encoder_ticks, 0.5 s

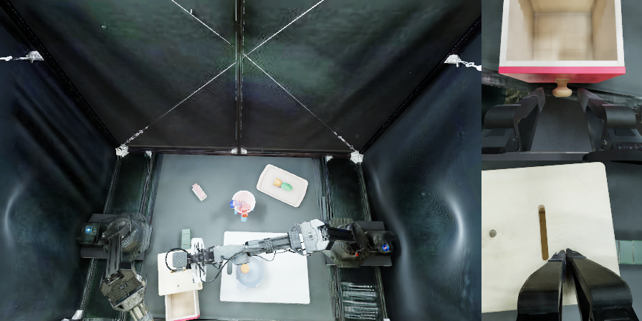R joints 9 39 -27 -2 36 2, -110 192 123, -10 65 -75, 99 15 0, 0. L joints -54 42 -24 10 95 23, -326 182 52, 42 10 -90, 19 -98 -2, 41. Camera -190 -12 1241, 42 0 -91, 3 -100 1
2153,2491,1743,2028,2458,2074,0,1435,2521,1779,2159,3127,2307,41

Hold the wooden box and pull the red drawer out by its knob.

2157,2430,1730,2025,2556,2080,14,1425,2486,1689,2163,3222,2315,41
